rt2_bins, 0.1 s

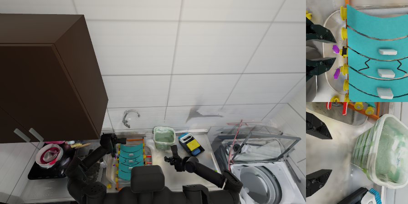R 401 -206 123, 54 11 -83, 19 -98 -1, 74. L 431 298 101, -16 -2 -99, -98 -7 16, 37. Camera -107 -14 1352, 70 -3 -72, -1 -100 3

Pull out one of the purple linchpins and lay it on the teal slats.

0 123 146 128 129 125 147 119 127 128 128 128 128 128 167
